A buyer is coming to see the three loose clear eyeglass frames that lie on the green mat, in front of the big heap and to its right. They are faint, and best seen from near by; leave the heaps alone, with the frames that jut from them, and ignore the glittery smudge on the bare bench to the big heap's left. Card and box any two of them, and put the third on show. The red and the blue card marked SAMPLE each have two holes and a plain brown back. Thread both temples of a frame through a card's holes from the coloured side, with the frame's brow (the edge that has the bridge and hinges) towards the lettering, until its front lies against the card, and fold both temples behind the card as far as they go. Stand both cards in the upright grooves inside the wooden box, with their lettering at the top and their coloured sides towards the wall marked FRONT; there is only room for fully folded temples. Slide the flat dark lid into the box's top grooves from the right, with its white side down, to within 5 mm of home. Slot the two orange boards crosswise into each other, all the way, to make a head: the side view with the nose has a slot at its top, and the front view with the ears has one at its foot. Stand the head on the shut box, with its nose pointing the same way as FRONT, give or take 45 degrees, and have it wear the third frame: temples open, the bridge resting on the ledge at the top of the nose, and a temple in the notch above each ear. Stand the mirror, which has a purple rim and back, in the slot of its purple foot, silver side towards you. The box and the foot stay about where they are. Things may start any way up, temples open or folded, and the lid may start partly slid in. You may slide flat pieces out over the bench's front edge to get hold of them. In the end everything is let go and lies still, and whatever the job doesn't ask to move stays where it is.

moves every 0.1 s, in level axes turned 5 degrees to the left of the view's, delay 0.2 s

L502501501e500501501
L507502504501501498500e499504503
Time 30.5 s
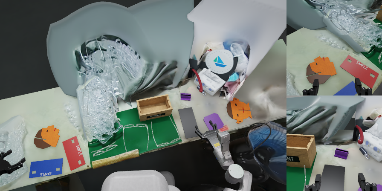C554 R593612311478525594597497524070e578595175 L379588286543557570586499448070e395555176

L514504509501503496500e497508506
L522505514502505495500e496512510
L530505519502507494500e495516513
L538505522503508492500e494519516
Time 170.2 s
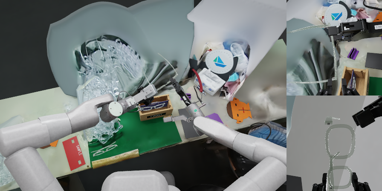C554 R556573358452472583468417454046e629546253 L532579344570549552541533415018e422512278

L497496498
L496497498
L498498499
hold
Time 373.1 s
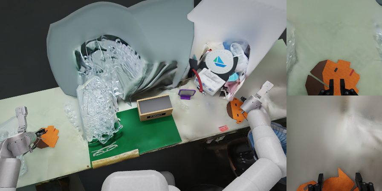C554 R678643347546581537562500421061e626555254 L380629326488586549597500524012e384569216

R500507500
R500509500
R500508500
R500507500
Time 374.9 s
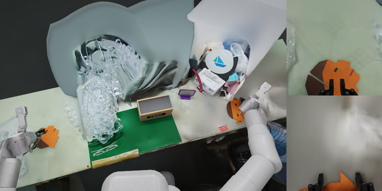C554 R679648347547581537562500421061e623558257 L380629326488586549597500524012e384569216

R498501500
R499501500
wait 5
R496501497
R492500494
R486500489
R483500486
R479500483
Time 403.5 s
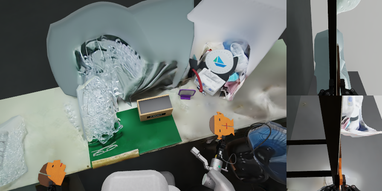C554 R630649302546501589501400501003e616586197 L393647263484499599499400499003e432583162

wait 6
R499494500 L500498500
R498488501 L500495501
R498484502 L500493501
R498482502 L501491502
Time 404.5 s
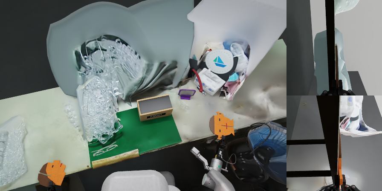C554 R630647302547502588501400501003e617585197 L392647262484501599500400501003e432583162

R499487501e500497494 L501492502
R497488503e500497494 L501491502
R495487502501500502498 L500491502
R493485504501500503497 L500490502
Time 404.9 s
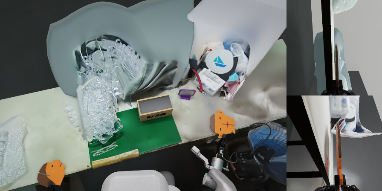C554 R629643303547502588501400501004e619582195 L392646263484501599500400501004e432581161

R494484505500500502497 L500490503
R493485504 L501491503
R492487505500499503497 L501492502
R490490506499498504497 L501492502
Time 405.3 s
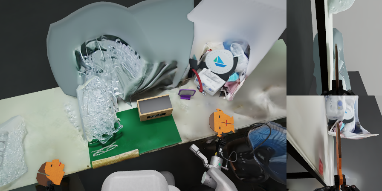C554 R626637304546504589505400502004e620580194 L392643263484501599500400501004e432580160

R489488507500498504497 L500492502
R489488507500499504497 L500492502
R489489507499499504497 L501493502
R489489508499499505497 L501493503
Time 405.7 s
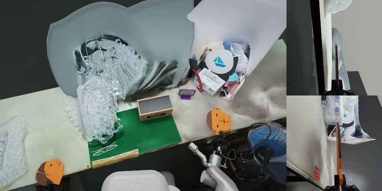C554 R622635306545508589511401504004e622578195 L392642263484501599500400501004e432579159

R489488508500499505497 L501493503
R492490506501499503497 L501493502
R492491505500499503497 L501493502
R490491506499499504497 L500493502
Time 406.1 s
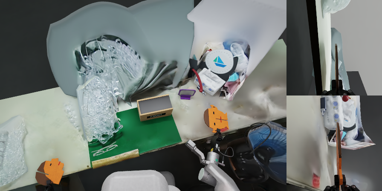C554 R617632308543513590518402506004e623576195 L393640264484501599500400501004e432578159

R488488508500499504497 L500493503
R489488508500499504497 L501493503
R489487509500499505497 L501493503
R489487509500498505497 L501493503
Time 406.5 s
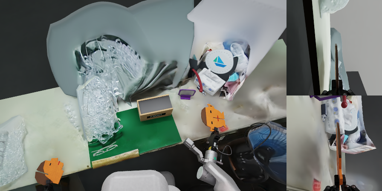C554 R614630310541518590523403509004e624575196 L392639264484501599500400501004e432577158

R489487509500498504497 L501493503
R491489507500499503497 L501493503
R490488508501499504497 L501494503
R489488508501499505497 L501494503
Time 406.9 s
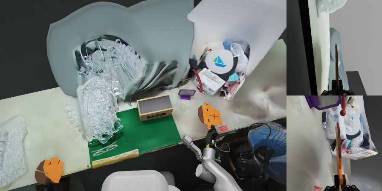C554 R609627312538522590530405511004e625574197 L393638265484501599500400501004e433577158

R489487509500499504497 L501493503
R489487509500499504497 L501493503501499500498
R489486509500499505497 L501493504
R489487509500499505497 L502493504
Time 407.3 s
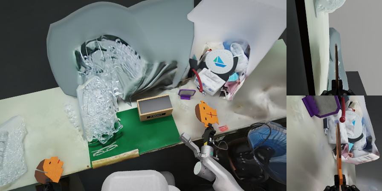C554 R605624315535526590536408513004e625574198 L393637266484501599500400501004e433576158

R489487509501499504497 L501493504
R491488508501499503497 L501494503
R490489507500499504497 L501494503
R490488508500499505497 L501494503
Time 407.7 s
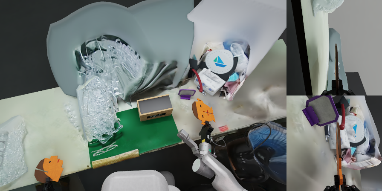C554 R600621317532530590542410515004e626575200 L393636266483501599500400501004e433576157

R489486509501499505497 L501493504501499500497
R489486509500499504497 L502493504
R489487509500499504497 L502493504
R489486509501499505497 L502494504
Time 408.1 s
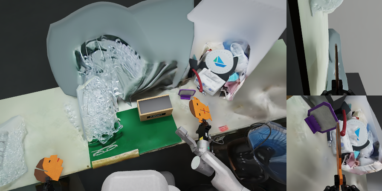C554 R596618319528535590548414518004e626575201 L393635267482502598500400502004e434576157

R489487509501499505497 L502494504
R491488508501500504497 L501494504
R490488508500500504497 L501494504501499501498
R488488507500499505497 L501493504
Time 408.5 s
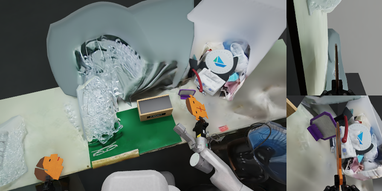C554 R591615322525538589554418520004e625577204 L394634268482502598500400502004e434575157

R488486508501499505497 L502493504
R490487508500499505497 L502494504
R489487509500499505497 L502494504
R489486509501499504497 L502494504
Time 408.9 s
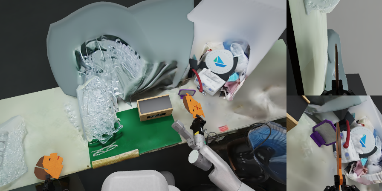C554 R587613324520541589559422523004e624579206 L394633269482502598501400502004e434575157

R488487509501499505497 L502493504
R490488508500499504497 L501494504
R491487507500499504497 L501494504501499500498
R490487507501499505497 L501493504
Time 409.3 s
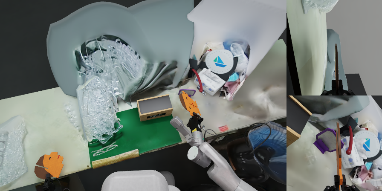C554 R582609327516544588564427525004e623582209 L394632271481502598501400502004e435575157

R489486508501499505497 L502492504
R489487508500499505497 L502494504
R489485509501499505497 L502494504
R490486508501499505497 L502493505501499500498
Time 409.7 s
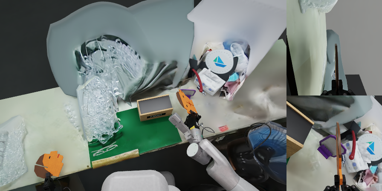C554 R577606329511547588568432528004e622584212 L395631272481502598501400502004e435575156

R490486508501499505497 L502493505
R493488506501500503497 L502494503e496497500
R493488506501499504497 L502495503e495497500
R490488506500498505497e502498510 L503494505
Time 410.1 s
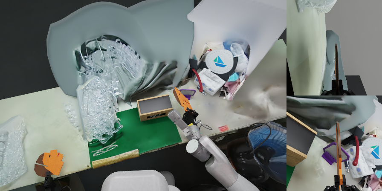C554 R574603331507548587572437529004e621585216 L395630272479502598501400503004e435575156

R490485507501499505497e502498512 L503493505
R491484508501499504497 L503493505501500501498
R490485507501498505497 L502493505
R490485507501498505497 L503493505
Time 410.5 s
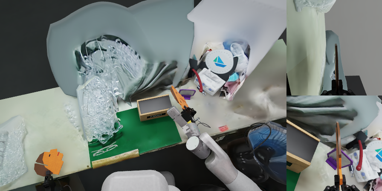C554 R570600332502550587575442532004e620586219 L395629274479503598502400503004e434574156

R492487507501499504497 L502494504501499500498
R492487506501499505497 L502494504
R491486506501498506497e502497509 L503493504
R491485506501498505497e503495510 L503493505
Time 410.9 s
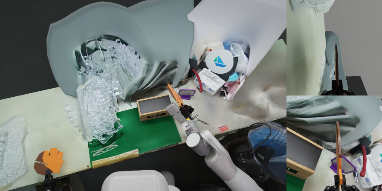C554 R565596334494550586579450535004e620586223 L396628275478503598502400503004e435574156

R493484507501498504497 L502493505
R492486507501498505497 L502493505
R492486507501499505497 L502493505501499500498
R494489505501499504497 L502494504
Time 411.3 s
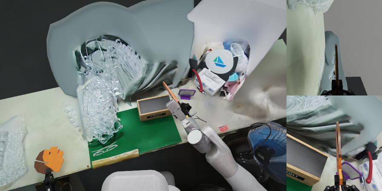C554 R561593336488550586581455538004e620586226 L396627276478503598502400503004e435574156

R494488505501499504497e506491507 L502493504e497498500
R493487505501498505497e508489508 L503493504e496498500
R494484507502498504497 L504493505
R493485506502498505497 L504494505
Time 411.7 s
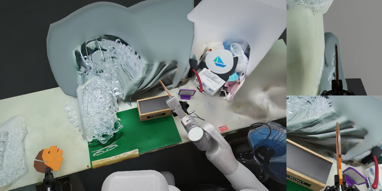C554 R557589337481550585583462541004e620586229 L396626277477503597502400504004e435574156

R491485506501498506497 L503493506501499500498
R491485505501498506497e506491509 L503493506
R492484505501498506497e509487508 L504492506
R495484506502497504497 L503493506
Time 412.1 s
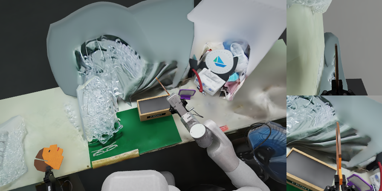C554 R553585338474548584585469544004e620584231 L397625278476504597502400504004e435574156

R494484506502497505497 L503492506
R493486505501498506497 L503492506
R492485505501498506497 L503492506502499501497
R492486504502498505497e507488506 L502493505
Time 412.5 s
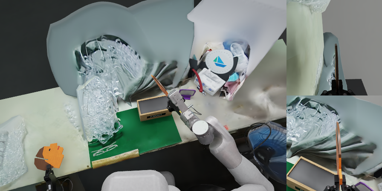C554 R549580340466545582585476548004e622580234 L398623280476504597502400504004e435574156

R493485505502498505497e510485505 L503493506e497499501
R495486504501497504497 L503492506e496499501
R494484504502497506497 L505492506
R494484505502498506497 L504493505
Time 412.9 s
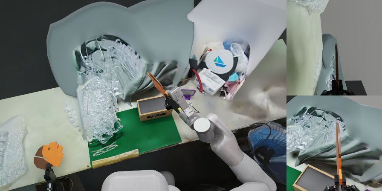C554 R545575340458542581584483552004e623579235 L398622281475503597503400504004e435574156

R493486504501498506497 L503493506501499500498
R493487503501498505497e503494504 L503493505
R494486503502497505497e504492504 L504492505
R495486504502497505497 L503493506
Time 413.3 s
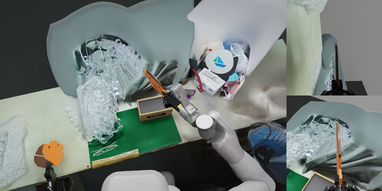C554 R542572341452538579583490555004e623578237 L398621283474503596503400504004e435574156

R494485504502498506497 L503492506
R492484504502497506497 L503492506
R492484504502497506497 L503492506501500500497
R495487504501498505497 L503492506
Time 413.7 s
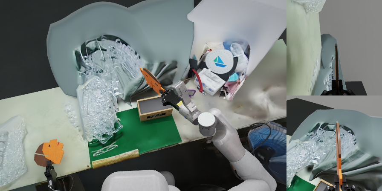C554 R538566342445532577580496559004e623578238 L399620284474504596503400505004e435574156

R494487503501498505497 L503491506
R493485503502497506497 L503492506501499500497
R492484503502497507497 L503492506
R493485503501497506497 L504491506
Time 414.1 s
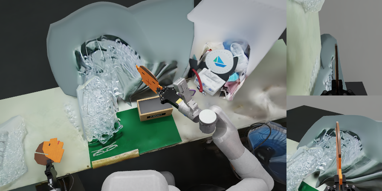C554 R535562343439527575578502563004e622579240 L399619285473505596503400506004e435575156

R492484503501497506497 L503492506
R494486503502498505497 L503492506
R493486503502498505497 L503492506502500501497
R493486503501497506497 L503492506
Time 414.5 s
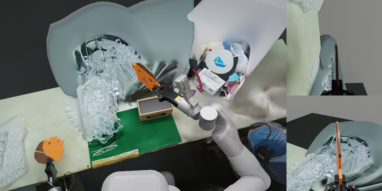C554 R532558343434522572575508566004e620580242 L400617287472504596503400506004e435575156

R492485503501497507497 L504492506
R493486503502498506497 L504492506
R493487502502498505497 L503492506501499500497
R494489502501498504497 L503493505
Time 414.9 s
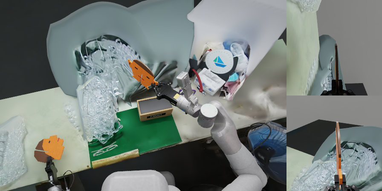C554 R529554344430516569571513569004e618581244 L400616288472504596504400505004e435576157

R496491502501498504497 L503493504e496500501
R496491502501498503497 L502494503e496499501
R496492502501499503497 L503495503
R496491502501499503497 L503496502
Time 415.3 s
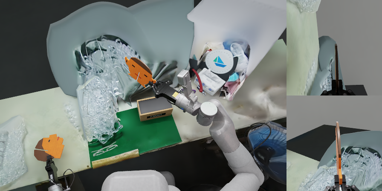C554 R527551344427512567568516572004e617582245 L400615289471504595504400506004e435576157

R496492502501498503497 L502496502
R497492502501499503497 L502496502
R498493502501499502497 L501496501
R497493501501499502497 L501497501
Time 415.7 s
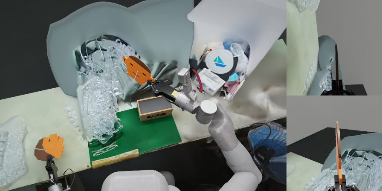C554 R525549345425508565566518573004e616583247 L401615289471504596504400505004e434576157

R498493502
R497494501500499502497
R498494501501499503497
R498494501
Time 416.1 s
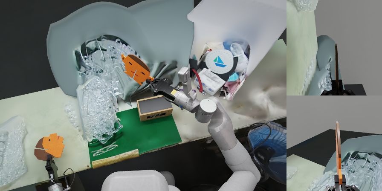C554 R524547345424506564564520574004e615583248 L401614289471503596504400505004e434576157

R498495502500500502497
R498495502
R497495501501499502497
R497494501
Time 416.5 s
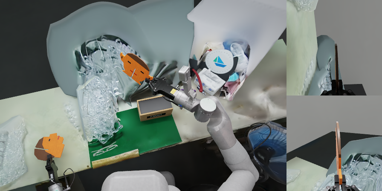C554 R523545345423504563563522575004e614583248 L401614289471503596504400505004e434576157

R498495502501500502497
R499496501
R500498501
hold
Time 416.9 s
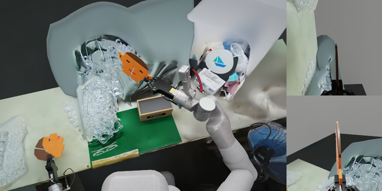C554 R522544345422501562561523576004e613584249 L401614289471503596504400505004e434576157

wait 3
L502500502500501501497e499502501
L507500507501502502497e498506504
L514500514502504504497e497512507
L521499522502507506497e496517512
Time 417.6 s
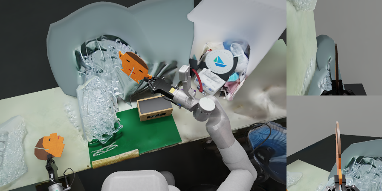C554 R522544345422501563561523576004e613584249 L402614291472502596505400504004e434578158

L528497529503509508497e494522516
L534495534505510511498e493526521
L540493538506511513497e492529525
L546489541507512515497e491530530
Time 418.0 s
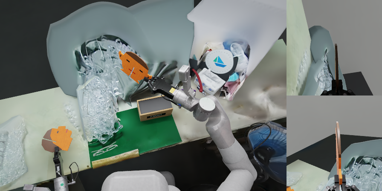C554 R522544346422501563561523576004e613584249 L413613301484495599519402498004e432585164

L550485543508512517497e490530534
L554481543509513519497e490529538
L557478542511513521497e490528542
L558476540513513523497e490525546
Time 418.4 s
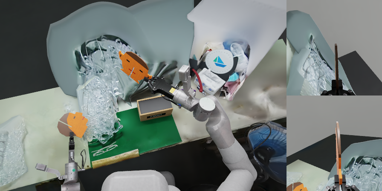C554 R522544346422501563561523576004e613584249 L434607318505483598542411482004e428596177

L559474537514512524497e490522548
L558473534515511525497e490518549
L556474530515510526497e490513549
L552475527516508527497e490509549
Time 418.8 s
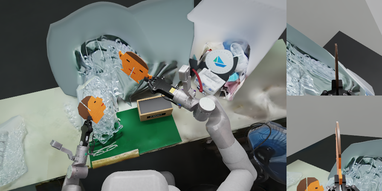C554 R522544346422501563561523576004e613584249 L461596334534470589567441455004e424606197

L548476523517507526497e490505548
L544479520516507525497e491502545
L538482518515505524497e492499542
L532484516515504522497e493497538
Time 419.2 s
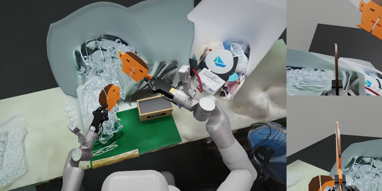C554 R522544346422501563561522576004e613584249 L480587342555468577577482438004e420608215

L527487513514503520497e493495533
L521490511512502517497e494494528
L517493509509502513497e495495522
L511495507507501510497e497496516
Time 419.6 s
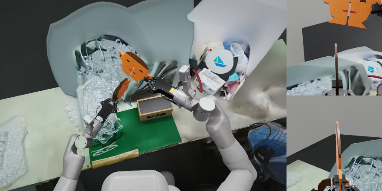C554 R522544346422501563561522576004e613584249 L490583347565470570575512435004e418607226

L506497504504501506497e498497509
L502499502e499499504
hold
L500503500
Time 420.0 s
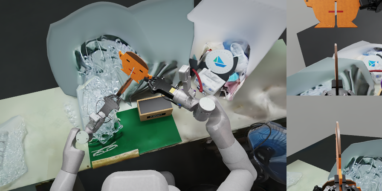C554 R522544346422501563561522576004e613584249 L493581349569472567573523435004e417606231

L500503500
hold
hold
hold
